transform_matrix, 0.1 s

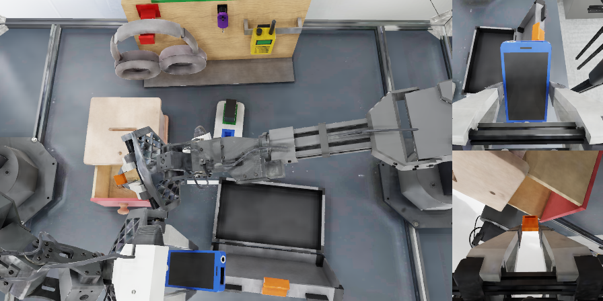R -16 175 141, 0 73 -69, -86 -35 -38, 19. L -178 42 276, -3 -74 -67, -100 3 0, 52. Camera -163 -9 792, 30 -1 -96, 0 -100 1
right matrix: 0.516 -0.857 0.003 -0.016 -0.588 -0.352 0.728 0.175 -0.623 -0.377 -0.685 0.141; gripper: 0.019
left matrix: -0.020 -0.999 -0.027 -0.178 -0.674 0.034 -0.738 0.042 0.738 0.004 -0.674 0.276; gripper: 0.052

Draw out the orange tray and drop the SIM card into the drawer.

right matrix: 0.667 -0.745 0.003 -0.023 -0.507 -0.451 0.735 0.153 -0.546 -0.492 -0.678 0.170; gripper: 0.004
left gripper: 0.036
